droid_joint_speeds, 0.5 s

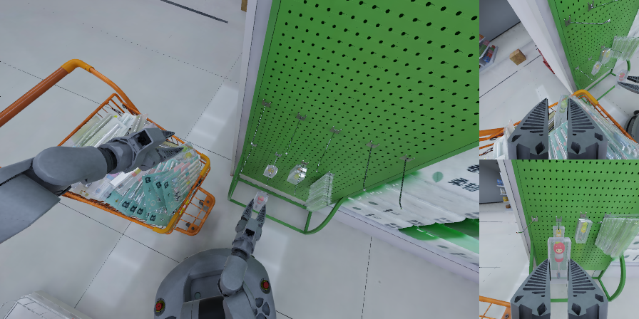R joints -71 9 -16 -93 4 -4 -47, 490 -238 572, 75 -49 -45, -54 -84 3, 45. L joints -21 52 70 -105 -43 50 -22, 684 58 856, 54 -45 -71, -83 -42 -36, 48. Base. Camera 342 -63 1431, 40 -13 -91, -15 -99 8

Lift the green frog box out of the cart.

[0.13, -0.01, 0.07, 0.16, 0.04, 0.04, 0.05, 1.00, 0.00, 0.00, 0.00, 0.00, 0.00, -0.01, 0.00, 0.58, 0.000, 0.000, 0.000]
